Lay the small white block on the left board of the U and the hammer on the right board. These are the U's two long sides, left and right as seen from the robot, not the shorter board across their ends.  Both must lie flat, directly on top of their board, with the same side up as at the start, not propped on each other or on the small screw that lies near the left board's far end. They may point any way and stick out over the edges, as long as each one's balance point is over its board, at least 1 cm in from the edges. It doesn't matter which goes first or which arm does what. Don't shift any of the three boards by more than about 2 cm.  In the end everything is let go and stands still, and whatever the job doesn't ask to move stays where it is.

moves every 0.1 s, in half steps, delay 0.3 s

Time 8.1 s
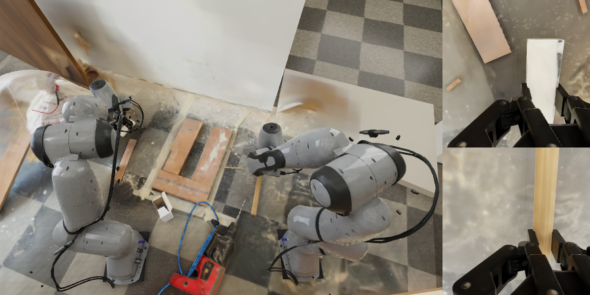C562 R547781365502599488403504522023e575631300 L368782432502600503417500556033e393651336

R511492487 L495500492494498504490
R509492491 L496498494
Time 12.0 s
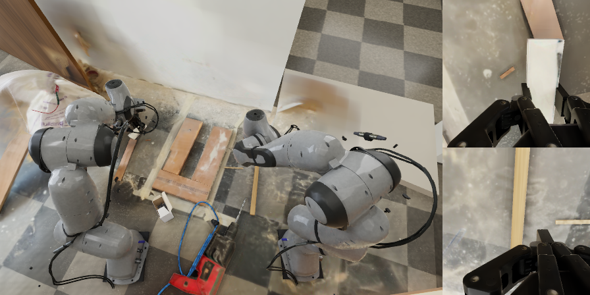C562 R535769372506599490401507511000e571630295 L386778424500600497416501555033e399645329

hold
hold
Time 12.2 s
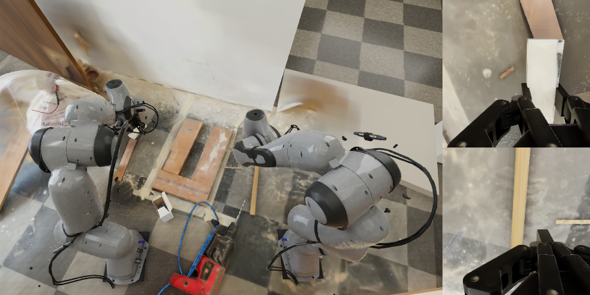C562 R535769372506599490401507510000e572630295 L386778424499600498417501555033e399645329

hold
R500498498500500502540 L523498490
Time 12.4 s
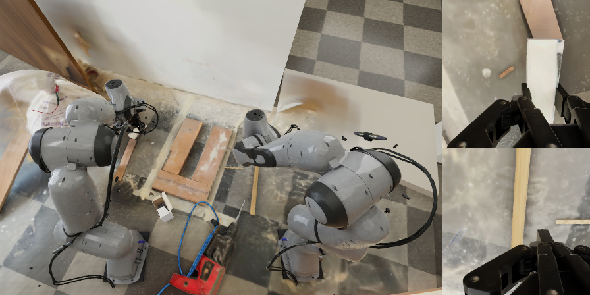C562 R535769372507599490401508510000e572630295 L386778424499600498417501555033e399645329

R506496496500500502540 L545494482
R509502493502502502540 L570492470
R515508489504504502537 L585490459
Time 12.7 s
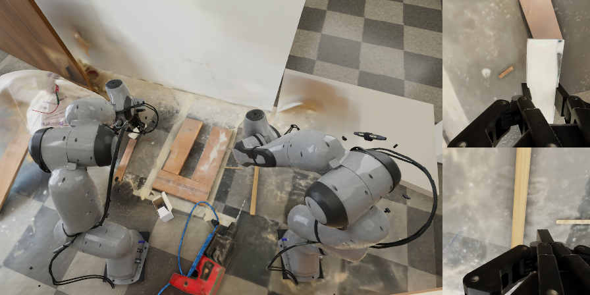C562 R535769372507599490401508510009e571630295 L387779424500600498417501556033e399645329

R517512488504504502527 L584488451
R525520484506504503517 L586484444
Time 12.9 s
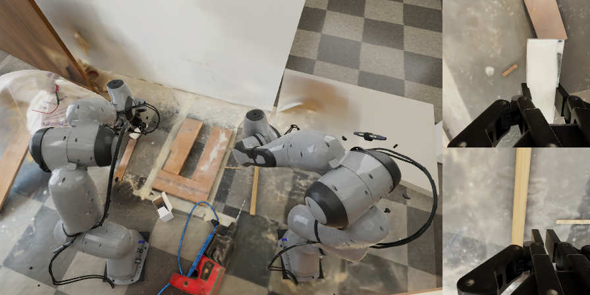C562 R535769372507599490401508510023e571630295 L390779424500600498417501556033e400645329

R531528481508504503508 L583482443
R536532479508504503500 L583482441
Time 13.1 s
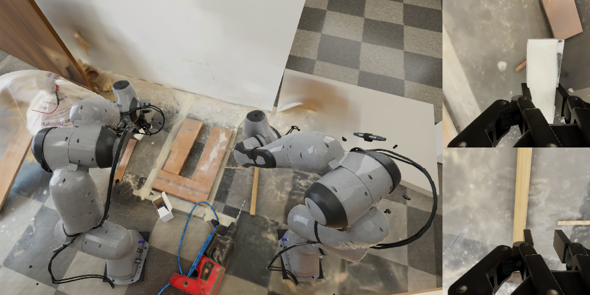C562 R536770371507599491401508511043e571630294 L397779422500600498418501557033e401645328

R534540481508504503500 L585484440502494500490
R531544485506504503500 L587486440504494500490
